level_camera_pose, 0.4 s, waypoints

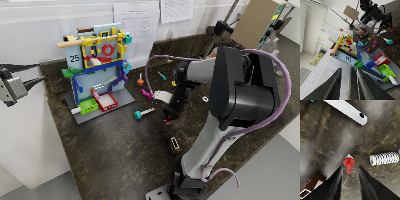R 196 552 417, -1 100 2, 44 -1 90, 28. L -226 331 337, 72 2 69, 37 83 -41, 28. Camera 597, 15 74 66, 98 -20 0
R549638354499600502544499590028 L443583334572502569537583459028

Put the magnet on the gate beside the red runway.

R549641353499600501543500590029 L443583334572502569537583458028
